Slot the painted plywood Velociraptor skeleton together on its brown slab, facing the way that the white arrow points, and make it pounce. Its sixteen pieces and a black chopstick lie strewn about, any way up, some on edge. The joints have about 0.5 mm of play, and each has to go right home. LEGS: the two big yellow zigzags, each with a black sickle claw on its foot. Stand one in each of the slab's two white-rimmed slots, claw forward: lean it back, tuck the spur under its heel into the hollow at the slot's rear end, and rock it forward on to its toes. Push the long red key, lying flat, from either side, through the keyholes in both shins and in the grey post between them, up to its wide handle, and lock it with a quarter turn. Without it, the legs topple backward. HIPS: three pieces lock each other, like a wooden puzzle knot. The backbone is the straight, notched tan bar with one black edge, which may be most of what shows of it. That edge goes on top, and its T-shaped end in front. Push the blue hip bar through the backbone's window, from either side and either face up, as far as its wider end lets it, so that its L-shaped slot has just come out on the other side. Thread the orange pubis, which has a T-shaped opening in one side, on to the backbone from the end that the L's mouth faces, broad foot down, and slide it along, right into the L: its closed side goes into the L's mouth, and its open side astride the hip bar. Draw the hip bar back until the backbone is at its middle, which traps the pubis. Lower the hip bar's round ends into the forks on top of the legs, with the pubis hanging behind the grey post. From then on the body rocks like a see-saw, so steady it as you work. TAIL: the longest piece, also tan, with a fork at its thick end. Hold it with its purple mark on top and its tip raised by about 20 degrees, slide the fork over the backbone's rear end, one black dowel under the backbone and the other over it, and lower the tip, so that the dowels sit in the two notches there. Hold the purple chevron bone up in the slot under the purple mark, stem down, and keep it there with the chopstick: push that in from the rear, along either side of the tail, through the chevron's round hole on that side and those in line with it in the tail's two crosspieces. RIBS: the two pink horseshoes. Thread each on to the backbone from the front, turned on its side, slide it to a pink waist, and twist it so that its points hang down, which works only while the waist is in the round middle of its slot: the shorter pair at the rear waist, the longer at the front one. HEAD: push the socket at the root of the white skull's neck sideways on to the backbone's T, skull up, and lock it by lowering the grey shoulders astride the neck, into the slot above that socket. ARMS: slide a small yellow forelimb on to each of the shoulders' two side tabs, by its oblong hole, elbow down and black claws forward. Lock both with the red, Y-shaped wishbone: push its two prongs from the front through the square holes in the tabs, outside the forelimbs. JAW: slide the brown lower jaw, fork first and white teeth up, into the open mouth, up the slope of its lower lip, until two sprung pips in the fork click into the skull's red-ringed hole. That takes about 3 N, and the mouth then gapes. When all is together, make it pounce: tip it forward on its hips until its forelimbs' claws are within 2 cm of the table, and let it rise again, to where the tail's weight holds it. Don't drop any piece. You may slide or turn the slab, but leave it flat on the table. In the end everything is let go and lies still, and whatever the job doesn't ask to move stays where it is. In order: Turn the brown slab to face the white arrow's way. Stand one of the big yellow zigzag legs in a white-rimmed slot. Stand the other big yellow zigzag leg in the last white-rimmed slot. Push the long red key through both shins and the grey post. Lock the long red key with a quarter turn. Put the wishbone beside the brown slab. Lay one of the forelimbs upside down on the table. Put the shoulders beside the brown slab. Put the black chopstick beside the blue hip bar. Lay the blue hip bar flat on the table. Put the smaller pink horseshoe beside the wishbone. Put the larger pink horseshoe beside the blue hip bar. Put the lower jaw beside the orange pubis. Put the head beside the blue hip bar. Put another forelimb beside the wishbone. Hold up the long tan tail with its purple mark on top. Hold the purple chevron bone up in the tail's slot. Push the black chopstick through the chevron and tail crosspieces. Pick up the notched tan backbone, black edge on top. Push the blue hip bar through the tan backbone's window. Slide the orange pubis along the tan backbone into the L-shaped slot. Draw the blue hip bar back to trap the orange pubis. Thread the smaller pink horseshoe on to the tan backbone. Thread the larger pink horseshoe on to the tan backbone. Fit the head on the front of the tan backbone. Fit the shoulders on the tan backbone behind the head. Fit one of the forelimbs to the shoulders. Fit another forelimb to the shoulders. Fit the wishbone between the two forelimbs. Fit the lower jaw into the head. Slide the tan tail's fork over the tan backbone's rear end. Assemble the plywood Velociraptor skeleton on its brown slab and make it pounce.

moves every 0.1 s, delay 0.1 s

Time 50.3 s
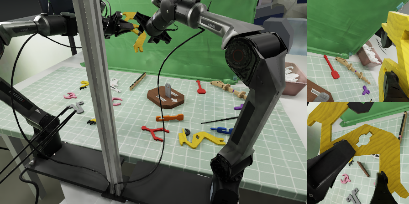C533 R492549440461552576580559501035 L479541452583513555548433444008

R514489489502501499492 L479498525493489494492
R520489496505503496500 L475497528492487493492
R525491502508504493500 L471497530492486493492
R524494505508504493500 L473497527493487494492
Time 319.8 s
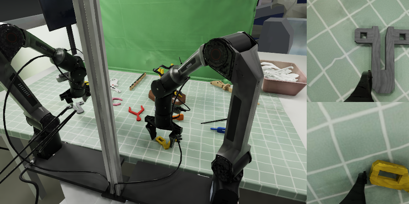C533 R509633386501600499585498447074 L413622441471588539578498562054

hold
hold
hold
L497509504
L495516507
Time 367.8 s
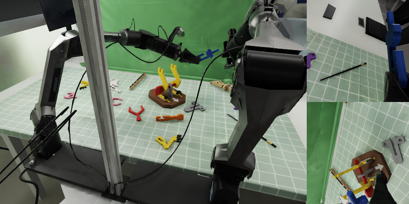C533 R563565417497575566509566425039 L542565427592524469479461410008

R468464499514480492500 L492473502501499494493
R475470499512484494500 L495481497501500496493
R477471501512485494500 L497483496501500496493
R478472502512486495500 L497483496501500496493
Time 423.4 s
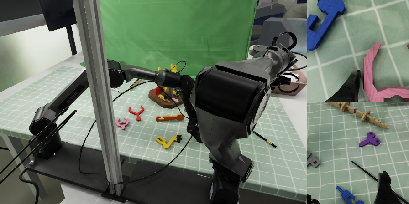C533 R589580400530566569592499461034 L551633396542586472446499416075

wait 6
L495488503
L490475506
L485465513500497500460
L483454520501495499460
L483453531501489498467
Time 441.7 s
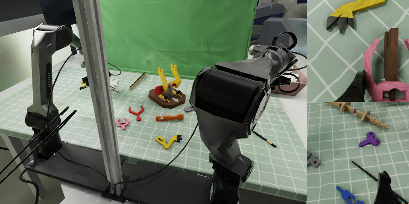C533 R589580400530566569592499461034 L422626489477586546586496551065

L494530490492499501490
L494530489492499501490
L494530490493499501490
L494529490493500501490
L494529490493500501490
L494530489492499501490
L495530489492499501490
L495530489492500501490
L494529489492500502490
L494529489492500502490
L494529489492499501490
L495529489492499501490
L495529489492499501490
L494529489492499501490
L495529489492499501490
L500508491496500501490
L505486494500500500490
L506481491
L506476488
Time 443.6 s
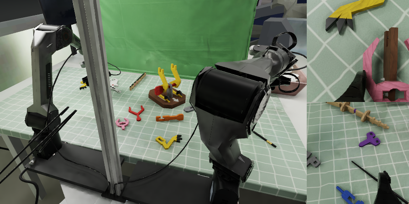C533 R589580400530566569592499461034 L423626489477586546586496551065

L505473488
L505472488
L504480492
L502487496
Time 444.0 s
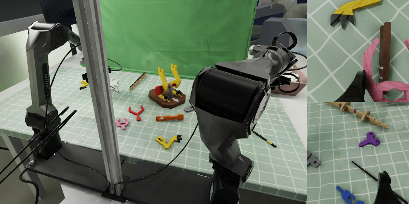C533 R589580400530566569592499461034 L425619486477586545586496551065

L501491499
L501492500
L501492500
L501492500
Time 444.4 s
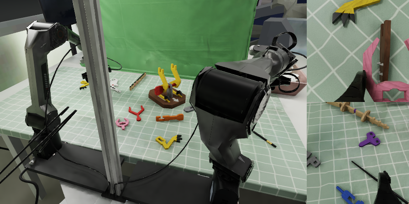C533 R589580400530566569592499461034 L425619485477586545586496551065

L501493500
L501495501
L501498500
L500500500
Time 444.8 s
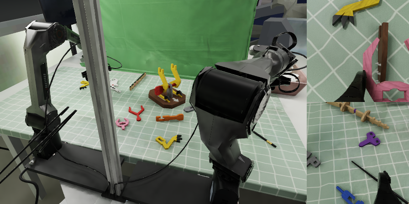C533 R589580400530566569592499461034 L425617485477586545586496551065

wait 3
L499503499
L498506498498500500490
L497509497
L496511496497499501490
L496513496496499501490
L496512496496499501490
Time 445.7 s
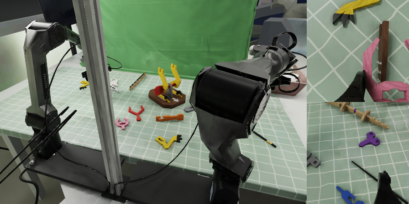C533 R589580400530566569592499461034 L425617484477587545586496551065

L496511497497500501490
L497508498
L496508498
L496508498
L496508498
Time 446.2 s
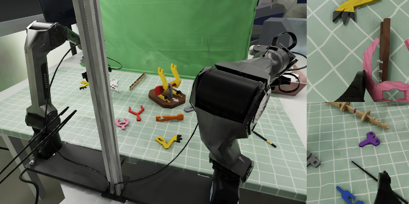C533 R589580400530566569592499461034 L425618484477587544586497551065

L497506498
L498504499
hold
hold
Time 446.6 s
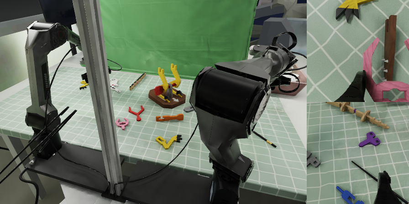C533 R589580400530566569592499461034 L424620483476588542586499552065

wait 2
L498499508
L497498513
L497497517
L498496516
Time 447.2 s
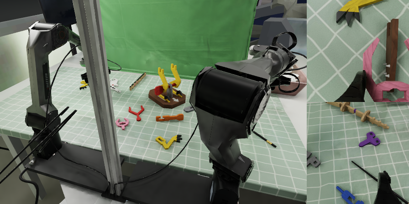C533 R589580400530566569592499461034 L423621485476588541586500551065

L499496513
L499496511501500500490
L499496510
L499497510
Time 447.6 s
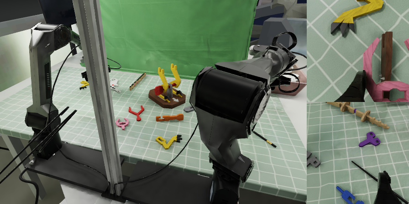C533 R589580400530566569592499461034 L422620489476587542586499550065

L499496510
L499496507
L500497504
L500497502
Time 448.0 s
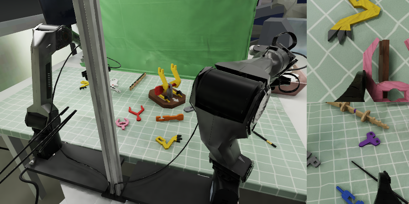C533 R589580400530566569592499461034 L422620492476587543587499550065

L501497502
L501497502
L501497501
L501497501
hold
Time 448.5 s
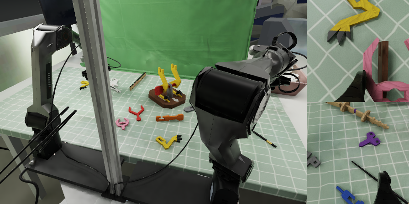C533 R589580400530566569592499461034 L422620492476587543586499550065

hold
hold
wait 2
L498509503
L496516506
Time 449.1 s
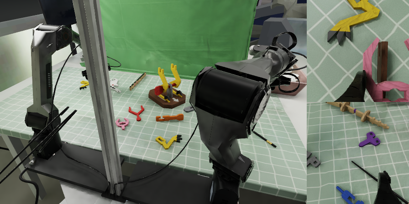C533 R589580400530566569592499461034 L422620492476587543586499551065

L495516506
L495516507
L495514507
L496514507
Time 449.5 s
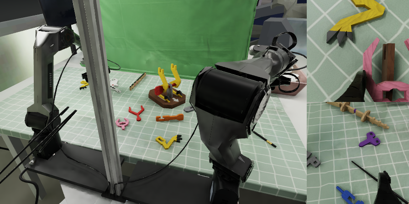C533 R589580400530566569592499461034 L421624494476588541586500551065

L496513506
L497511503
L498514502
L498517502
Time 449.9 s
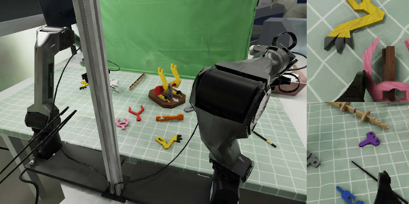C533 R589580400530566569592499461034 L420625495476587543586499551065

L497519502
L497521501
L498521500
L498521498497501500490
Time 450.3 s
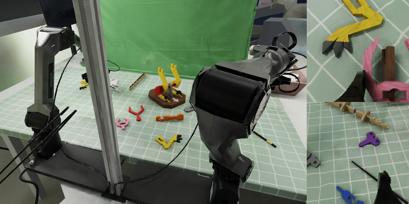C533 R589580400530566569592499461034 L420625497476586545586498551065

L498521497497501500490
L499521497496501500490
L499521496496501500490
L499521496496501500490
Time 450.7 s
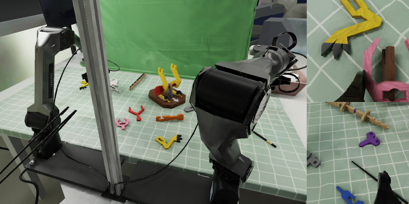C533 R589580400530566569592499461034 L419625498476586546586497550065

L499521495496500500490
L499521495496500500490
L499521495496500500490
L499522495496501500490
L499525494495501500490
L499528493495501500490
L499529493495500500490
L498532492494500500490
L498534491494501500490
L498536491493501500490
L498535491493500500490
L498535490493500500490
L498535490493500500490
L498535490493500500490
L499535490493500500490
L499535490493500500490
L498535490493500500490
L498535490493500500490
L498535490493500500490
L499535490493500500490
L498535490493500500490
L498535490493500500490
L498535490493500500490
L500523491495500500490
L502510492497500500490
L503499493498500500490
L505489494499501500490
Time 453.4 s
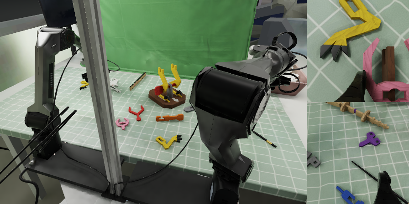C533 R589580400530566569592499461034 L419625498476586546586497550065

L505483492
L507477490
L508473491
L508473491
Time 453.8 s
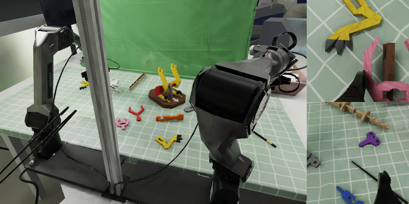C533 R589580400530566569592499461034 L420622495476586544586498551065

L506481494
L505488497
L504494499
L503495499
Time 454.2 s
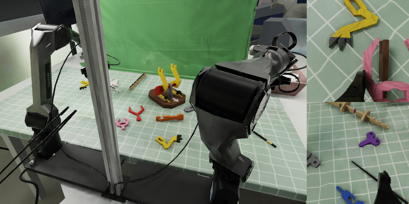C533 R589580400530566569592499461034 L421617494476586544586498550065

L503495500
L503495500
L503496500
L502498500
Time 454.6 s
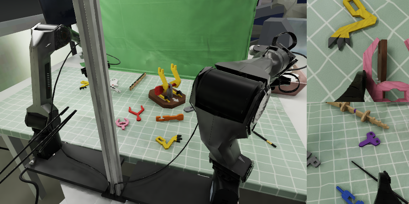C533 R589580400530566569592499461034 L422616494476586545587498550065

hold
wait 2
L514494496500506500490
L527489492499512500490
L532487491499514500490
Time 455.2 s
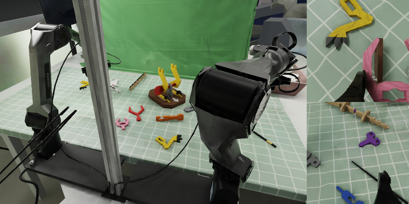C533 R589580400530566569592499461034 L424615493478586546588497547065

L535487488498516500490
L536486487498517501490
L533487488499516501490
L533486486499516500490
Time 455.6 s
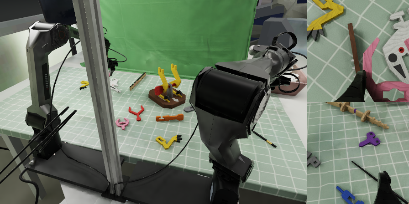C533 R589580400530566569592499461034 L436610489486587548595498531065

L534485485499517500490
L531486486499516500490
L532486484499517500490
L533485482499517500490
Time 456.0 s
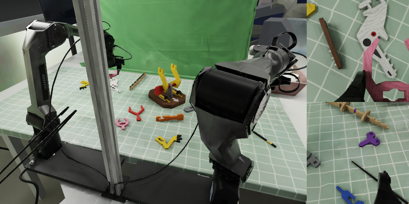C533 R589580400530566569592499461034 L447605484495587548599498513065

L529487483500516500490
L530486481500516500490
L531485480500517500490
L527487481500516500490
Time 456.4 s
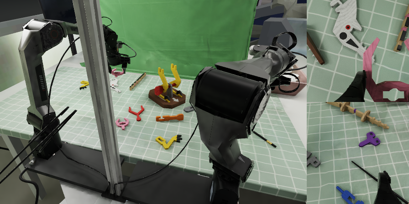C533 R589580400530566569592499461034 L457600478504587548600498494065

L528486479500517500490
L529485477500518500490
L525487480500516500490
L526487478500516500490
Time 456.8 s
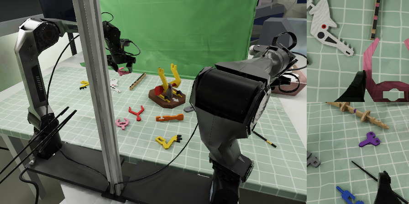C533 R589580400530566569592499461034 L466595471514588546597498475065

L528487476501518499490
L524489479501515499490
L526489478501517500490
L529491476500519500490
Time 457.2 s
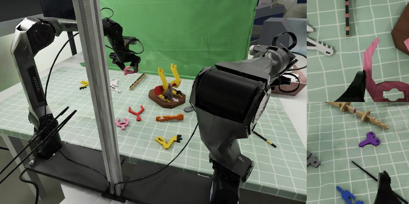C533 R589580400530566569592499461034 L474591463522587544590498457065

L524493481500515500490
L526493480500517500490
L528493478500518500490
L523495482500515500490
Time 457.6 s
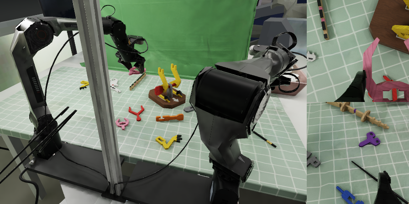C533 R589580400530566569592499461034 L482589456530587539581499441065

L526498480500516500490
L530501479500518501490
L525502483500515501490
L528506482499517501490
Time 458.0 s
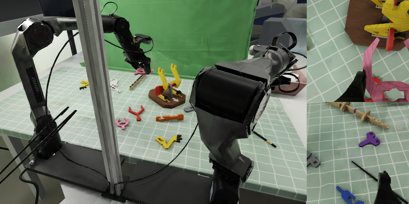C533 R589580400530566569592499461034 L491586449537587533568499427065

L531508480499518501490
L526508484499515501490
L528510483499516502490
L531512482499518502490
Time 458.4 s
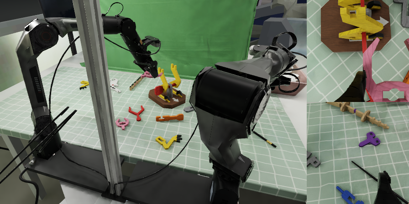C533 R589580400530566569592499461034 L499587443542587525553499415065

L527512485499515502490
L529515483499516501490
L532517482499517501490
L529516484499515501490
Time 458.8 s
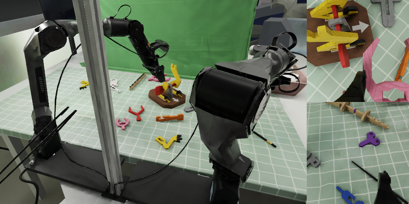C533 R589580400530566569592499461034 L508590438544588517537499407065

L531519482499516501490
L532521481499517501490
L530520483499515501490
L530522481499516501490
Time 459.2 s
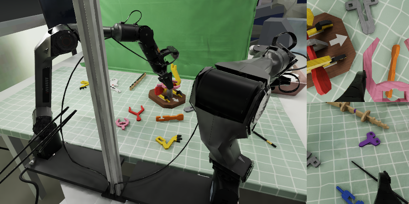C533 R589580400530566569592499461034 L517595432546588508519499402065

L530523479499517501490
L528521479499516501490
L528523477499517500490
L528524475499517500490
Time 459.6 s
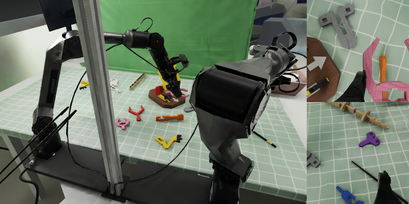C533 R589580400530566569592499461034 L527601425546589499501499400065

L526523477499516500490
L526524475499516499490
L525525473499517499490
L523524474499516499490
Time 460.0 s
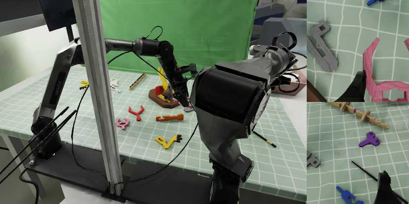C533 R589580400530566569592499461034 L535607417546588490482498402065

L523525473499516498490
L523526471499516498490
L522525472499515498490
L520524473499515498490
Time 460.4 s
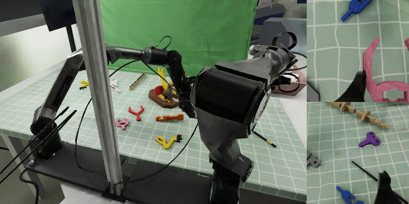C533 R589580400530566569592499461034 L542615408544588481464498407065

L518522475499513498490
L514520478499511498490
L511517481498509499490
L509515484499508499490
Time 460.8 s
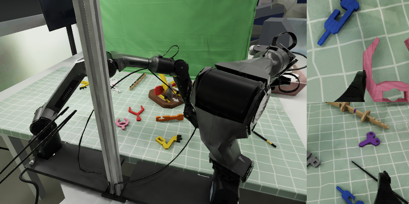C533 R589580400530566569592499461034 L547621400543586474451499413065

L507514490499505499490
L504515494499503500490
L503515497
L503514499
